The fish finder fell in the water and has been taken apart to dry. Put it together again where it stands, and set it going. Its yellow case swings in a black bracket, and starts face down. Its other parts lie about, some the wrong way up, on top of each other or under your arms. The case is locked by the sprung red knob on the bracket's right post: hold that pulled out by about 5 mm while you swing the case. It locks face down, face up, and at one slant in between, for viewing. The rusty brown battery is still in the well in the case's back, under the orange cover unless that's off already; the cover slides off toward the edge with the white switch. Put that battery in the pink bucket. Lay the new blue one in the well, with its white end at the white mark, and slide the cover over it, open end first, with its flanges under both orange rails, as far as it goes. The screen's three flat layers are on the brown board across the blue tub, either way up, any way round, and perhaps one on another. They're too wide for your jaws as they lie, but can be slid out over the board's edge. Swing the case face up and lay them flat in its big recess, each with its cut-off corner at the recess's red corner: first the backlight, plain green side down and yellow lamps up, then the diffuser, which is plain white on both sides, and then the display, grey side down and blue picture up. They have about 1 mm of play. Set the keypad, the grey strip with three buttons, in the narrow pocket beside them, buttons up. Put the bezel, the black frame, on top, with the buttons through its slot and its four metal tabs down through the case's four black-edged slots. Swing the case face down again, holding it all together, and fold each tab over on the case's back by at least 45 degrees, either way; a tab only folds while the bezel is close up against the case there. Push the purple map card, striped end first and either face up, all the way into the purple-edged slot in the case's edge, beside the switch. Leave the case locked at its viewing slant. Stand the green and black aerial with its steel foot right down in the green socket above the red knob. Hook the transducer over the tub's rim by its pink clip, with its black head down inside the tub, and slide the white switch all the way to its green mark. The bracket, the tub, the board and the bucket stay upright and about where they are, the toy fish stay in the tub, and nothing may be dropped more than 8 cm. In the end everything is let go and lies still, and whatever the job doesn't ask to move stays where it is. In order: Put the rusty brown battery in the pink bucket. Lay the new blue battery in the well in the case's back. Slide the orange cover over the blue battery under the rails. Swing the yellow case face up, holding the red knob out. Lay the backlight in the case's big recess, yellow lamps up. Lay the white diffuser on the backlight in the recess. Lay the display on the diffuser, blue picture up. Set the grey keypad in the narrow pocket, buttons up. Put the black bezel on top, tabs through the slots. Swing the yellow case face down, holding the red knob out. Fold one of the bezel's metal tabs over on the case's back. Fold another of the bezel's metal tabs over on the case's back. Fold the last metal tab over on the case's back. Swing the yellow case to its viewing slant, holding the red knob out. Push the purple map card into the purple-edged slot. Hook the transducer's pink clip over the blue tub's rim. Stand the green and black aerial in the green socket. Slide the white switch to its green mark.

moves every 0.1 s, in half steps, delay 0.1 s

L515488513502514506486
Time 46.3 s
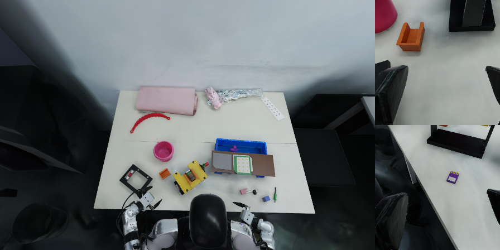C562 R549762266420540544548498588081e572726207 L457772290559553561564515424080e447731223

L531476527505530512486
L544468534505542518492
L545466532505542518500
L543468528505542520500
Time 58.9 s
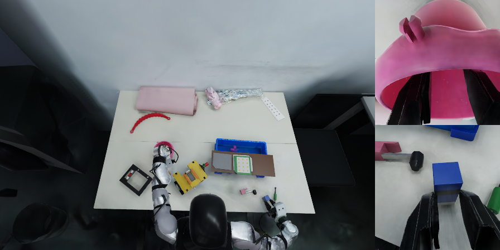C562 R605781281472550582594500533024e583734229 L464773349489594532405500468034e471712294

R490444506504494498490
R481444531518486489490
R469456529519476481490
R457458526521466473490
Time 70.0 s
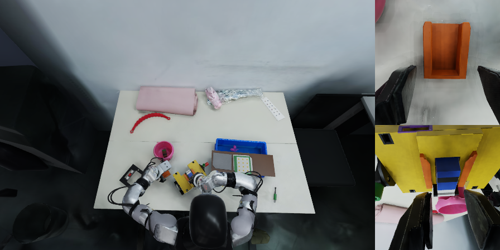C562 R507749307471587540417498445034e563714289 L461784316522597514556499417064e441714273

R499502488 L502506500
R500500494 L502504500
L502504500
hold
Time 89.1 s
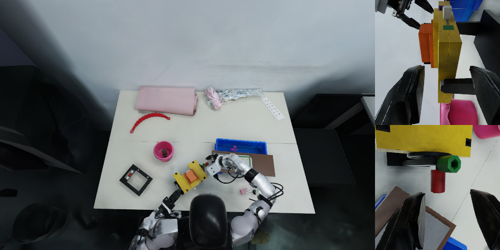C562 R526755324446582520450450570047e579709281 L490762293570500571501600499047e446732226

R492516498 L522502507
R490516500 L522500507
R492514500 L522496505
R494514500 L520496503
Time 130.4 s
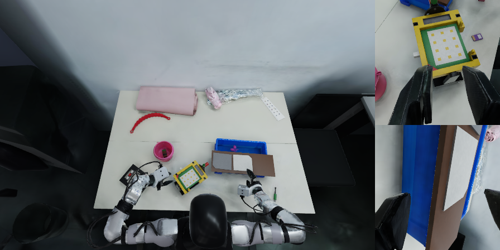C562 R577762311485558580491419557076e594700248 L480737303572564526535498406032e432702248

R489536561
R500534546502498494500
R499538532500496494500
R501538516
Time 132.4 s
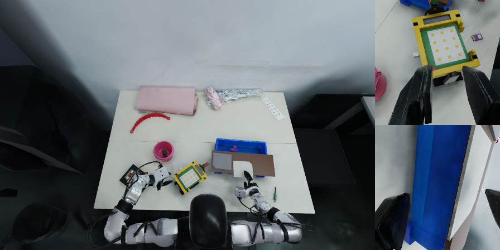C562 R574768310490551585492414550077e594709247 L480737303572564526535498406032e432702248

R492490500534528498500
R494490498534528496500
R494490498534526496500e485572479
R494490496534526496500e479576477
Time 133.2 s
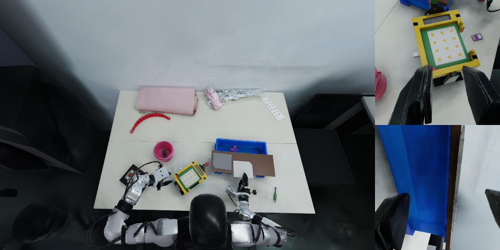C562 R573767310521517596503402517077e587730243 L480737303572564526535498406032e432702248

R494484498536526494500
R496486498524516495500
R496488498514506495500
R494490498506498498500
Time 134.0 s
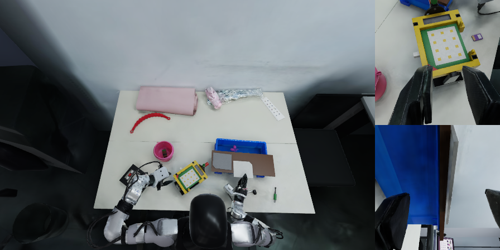C562 R574765311533502594501400502077e582738242 L480737303572564526535498406032e432702248

R492498498
R496500500
hold
hold
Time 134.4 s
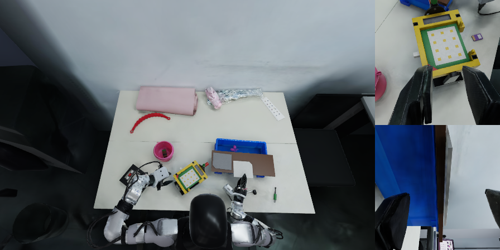C562 R573765311532502595501400501077e582738242 L480737303572564526535498406032e432702248

hold
R500500502500502500460
R500500504500504500460
R500500504500504500460
R502500502500504498460
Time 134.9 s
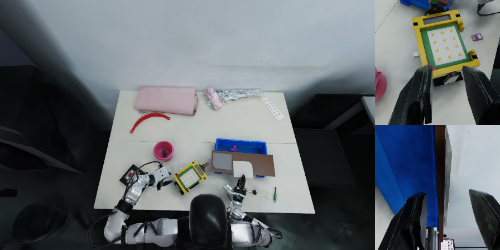C562 R572765311533502594502400501033e581739242 L480737303572564526535498406032e432702248

R504500500500502498468
R502500502500502500486
R502484496
R500464492
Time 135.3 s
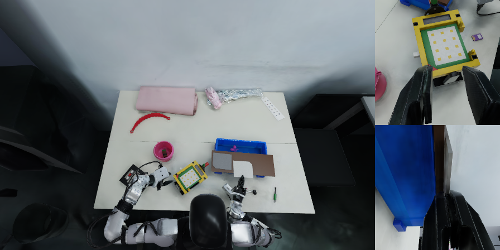C562 R573764311534502594501400501003e582738243 L480737303572564526535498406032e432702248

R476442505498490504500
R455432524498478506498
R436430541498468508498
R428436545494466510498
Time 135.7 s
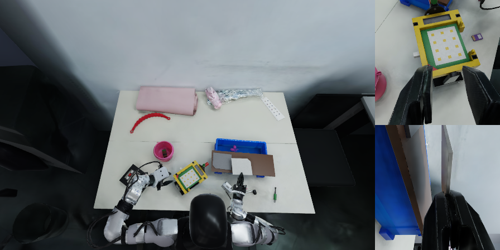C562 R567753315523504597504400503003e585734247 L480737303572564526535498406032e432702248

R426440549494464510498
R428442549492464510498
R455466530496478546498
R476488511498492586498
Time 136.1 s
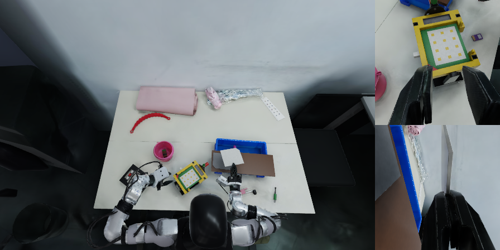C562 R555744323503508600513401508003e586731253 L480737303572564526535498406032e432702248

R494490504505506612498e478552421
R501474512511510616498e465554429
R505468514515510615498
R507472512513510614498
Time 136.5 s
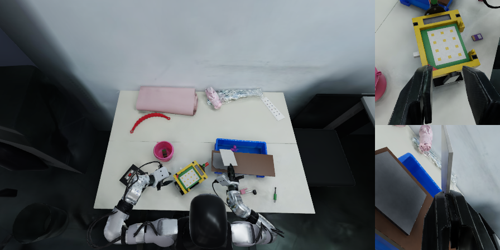C562 R553745322502511599572431506003e581738243 L480737303572564526535498406032e432702248

R504476508511510616498
R504482506509508618498
R504486504507508618498
R504486504507508618498
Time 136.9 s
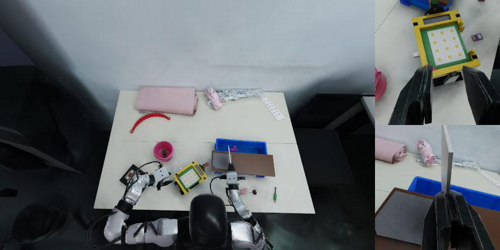C562 R554742323502508600600493498003e572745236 L480737303572564526535498406032e432702248

R502488502505508618498
R502490502505508618498
R500494500505506618498
R498494500505506618498
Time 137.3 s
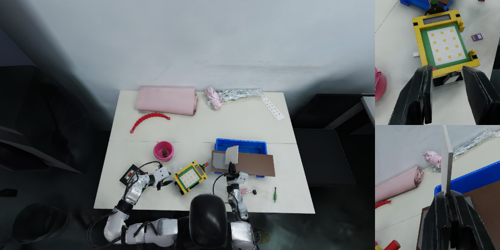C562 R555741324504507600581558493003e562749233 L480737303572564526535498406032e432702248

R498496498503506618498
R496494500505506620498
R496496498505504620498
R496496498503504620498
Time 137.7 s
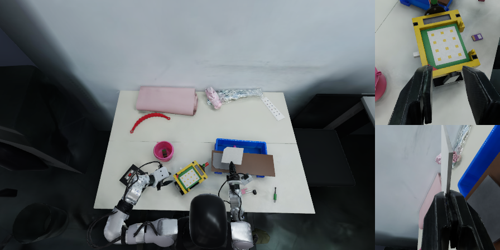C562 R557741323504508600516598492003e552751233 L480737303572564526535498406032e432702248

R462472494507488574498
R425448487513472527498e482500499
R401428482520460491498
R393426481519456483498
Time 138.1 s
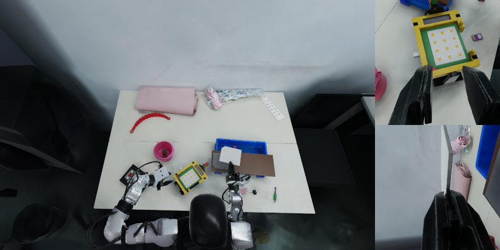C562 R548734322491502600499600498003e549751233 L480737303572564526535498406032e432702248

R395430479517458481498
R397434477517458481498
R399452470513456485498
R400468466509456488498
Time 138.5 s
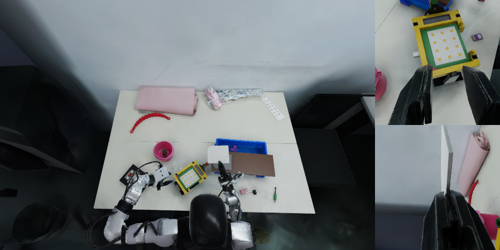C562 R534726319472496596511599507003e551751235 L480737303572564526535498406032e432702248

R425482473504468496498
R429500469498466500498
R426518465494462502498
R434518467494466504498
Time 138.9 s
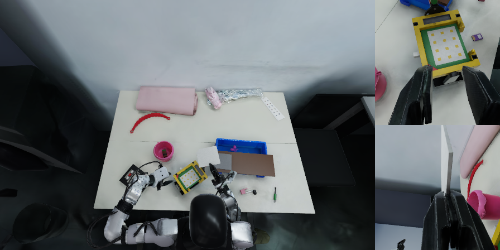C562 R523726316455499589515599508003e553751235 L480737303572564526535498406032e432702248

R442532467490468508498
R446544464487470513498
R448548464485470513498
R450548466483472515498
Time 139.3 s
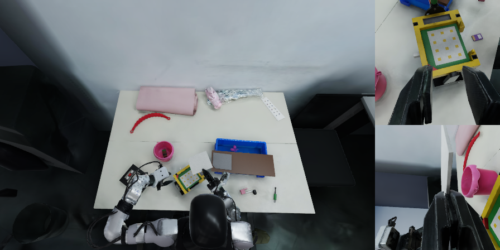C562 R516735311443505582512599503003e555751233 L480737303572564526535498406032e432702248

R454550466483472515498
R456552466483474515498
R467530473489480513498
R471522477490484510498
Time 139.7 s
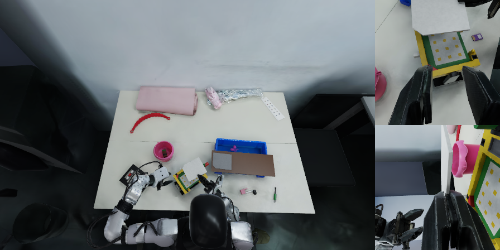C562 R511745307433510574509599494003e556750231 L480737303572564526535498406032e432702248

R473518479490484510498e488500497
R473520479490484510498e484502497
R477514481493486512498
R481510483494490510498
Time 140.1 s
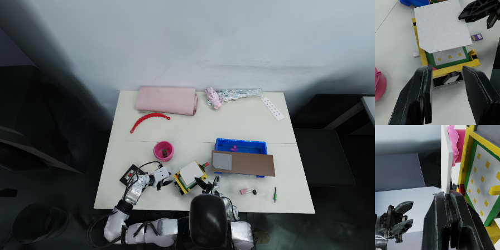C562 R508750305428513568507599490003e555750231 L480737303572564526535498406032e432702248

R481504485494492510498
R483502487494492510498
R481498487496492510498
R481498487496492510498
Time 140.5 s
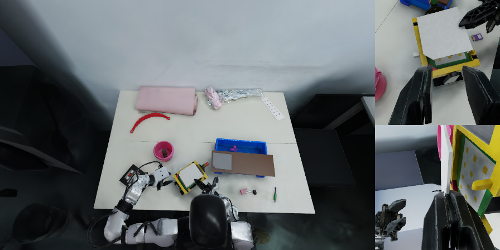C562 R507753304427514567507599486003e555750231 L480737303572564526535498406032e432702248

R481496487498492510498e482502499
R481496489498492508498e480502499
R486492491498494508498
R492494492500496504498
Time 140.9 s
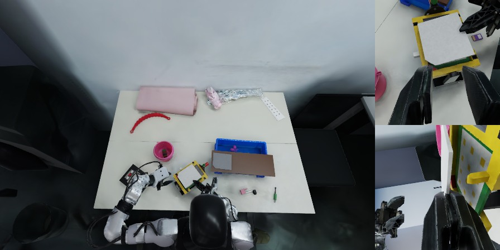C562 R506754303425514565505599485003e553750231 L480737303572564526535498406032e432702248

R490488492500496506498
R490488494500496506498
R490488494500496506498
R492488494500496506498
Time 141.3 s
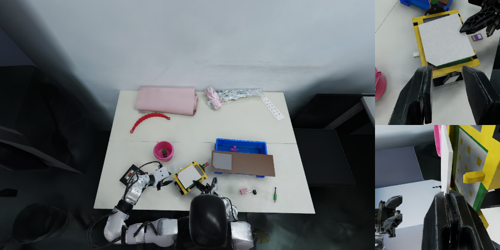C562 R506755303425514564505599485003e553750231 L480737303572564526535498406032e432702248

R492490496
R494492498
R498496500
hold
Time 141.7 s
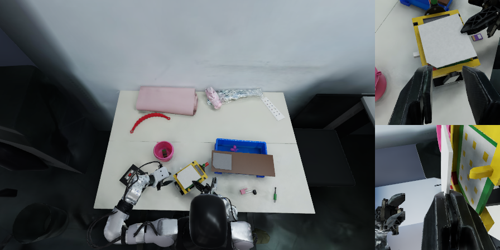C562 R505753303423512563503599485003e553750231 L480737303572564526535498406032e432702248

hold
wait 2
R504506498
R506512496502500502498
R510516496
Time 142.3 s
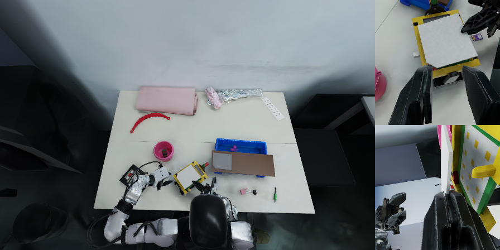C562 R505753302423510563501599486003e554750231 L480737303572564526535498406032e432702248

R512524495
R510524498
R506522498e488500495
R504524500e484500497
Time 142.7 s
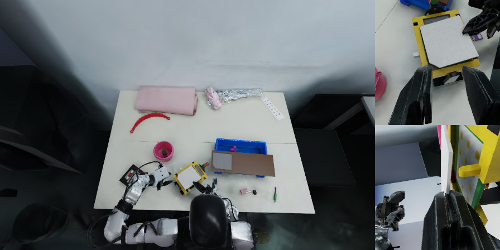C562 R506755302423509563501599487003e554750230 L480737303572564526535498406032e432702248

R504526500
R504522498
R504516500
R504512502
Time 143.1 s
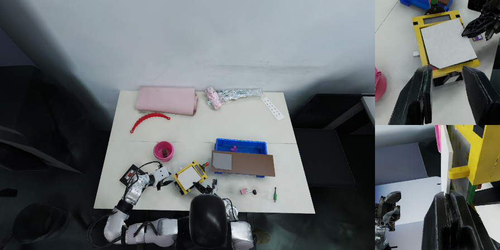C562 R506757302423509563501599487003e553750230 L480737303572564526535498406032e432702248

R506512504
R508508506500500496498
R506510504504500494498e490502502
R504514502506502494498e488500501
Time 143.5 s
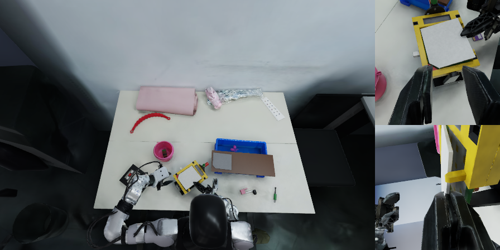C562 R507758302423509563502599488003e552750231 L480737303572564526535498406032e432702248

R500518500508502494498
R500520500508502494498
R500518500504500494498
R500514498
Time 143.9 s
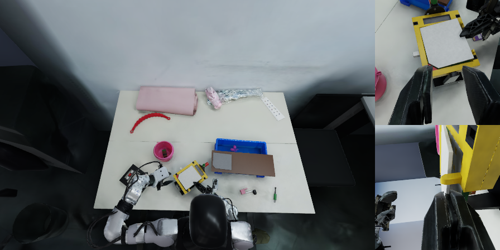C562 R506759302423508563504600493003e551750231 L480737303572564526535498406032e432702248

R502508500
R502508500
R502508500
R502508500
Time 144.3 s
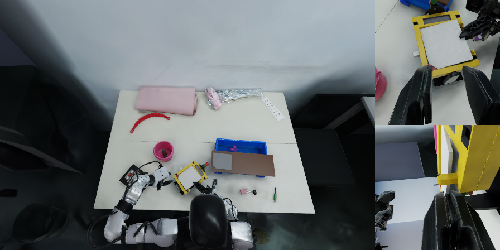C562 R506760302423508563504600493003e551750231 L480737303572564526535498406032e432702248

R502508500
R502506500
R500506500
R500504500
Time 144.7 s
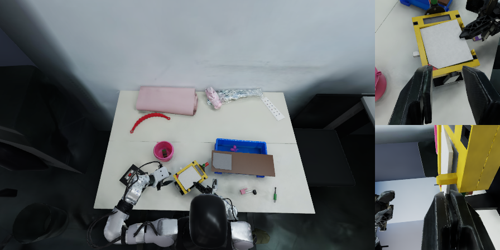C562 R506760302423508563504600493003e551750231 L480737303572564526535498406032e432702248

R500504500
R500500500500502500514 L500500500500500500540
R500496500500502500508 L500500500500500500540
R508492494500500500505 L500500500500500500530
R515496487 L500500500500500500511
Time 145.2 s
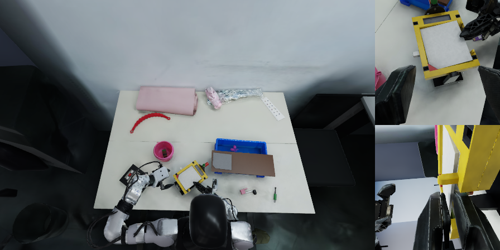C562 R506760302423508563505600493010e552750230 L480737303572564526535498406073e432702248

R525494479
R529492477
R547496474504502498500
R561496471510502494500
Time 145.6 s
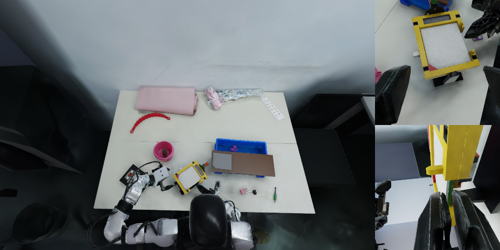C562 R512761298424512563509599491010e555749227 L480737303572564526535498406075e432702248

R553496480510502492500
R555502486511500487500
R563514485511500479500
R571522483511502475500
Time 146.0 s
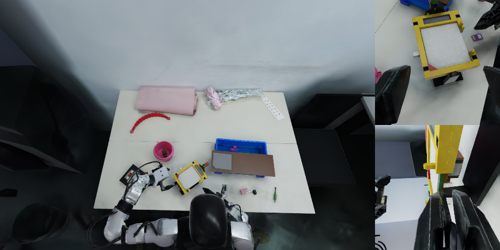C562 R522763294425517564518598496010e561746223 L480737303572564526535498406075e432702248

R573520485511504475500 L523502517512496499500
R577518487513502471500 L546506534522490499500
R572516491513502473500 L553508532524490497500
R570510491513504471500 L557514531524488497500
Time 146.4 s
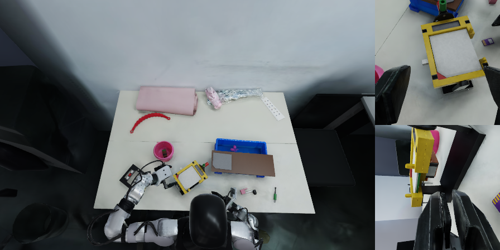C562 R533768291428525564534594501010e567742220 L485737308570561536538510408075e432702251

R568502493513506469500 L562516537528486497500
R558498495511504473500 L551518528522488497500
R550488500511502475500 L551538516514488501500
R548484500511502473500 L555542518516490509500
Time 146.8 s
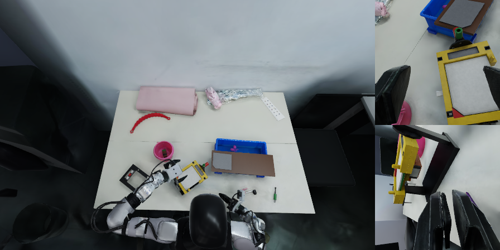C562 R543769289434534567550586505010e571737217 L497738315569550552546526415075e434707260

R548482498511504471500 L563532521521494513500
R546478502511504471500 L561540513519496521500
R548476502511504469500 L564538507519498527500
R546476502511504469500 L568534503519502527500
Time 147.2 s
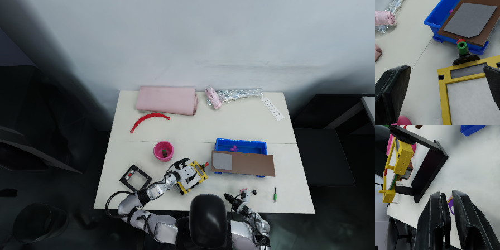C562 R548767289440541569562578508010e573734215 L509741318565548559545538419075e440717270

R546474502511504467500 L564536499517504533500
R548470504510504466500 L564538497518506535500
R542470504511502469500 L554532498513504533500
R548466506510502466500 L548536498516504535500
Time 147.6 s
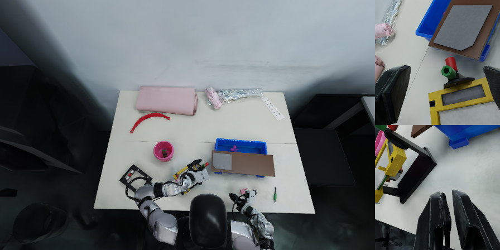C562 R555763288448547571575566510010e575731213 L523746317560552561534553422075e454723283

R556464506512504461500 L548534498520506539500
R566460507512504455500 L548538496524508545500
R570458509514504453500 L538536500526506545500
R575456513512502451500 L530534499526506545500e581488520
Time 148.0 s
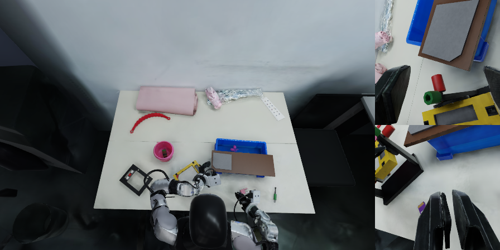C562 R564757289462554575589544513010e577726211 L533752316549558565514568428075e472725289

R579456515514504453500 L526532499526506545500e577484515
R577458517512502455500 L524530495524508541500
R573462515510504462500e518470503 L520530495520506537500
R563466513509502468500 L514522499517506529500
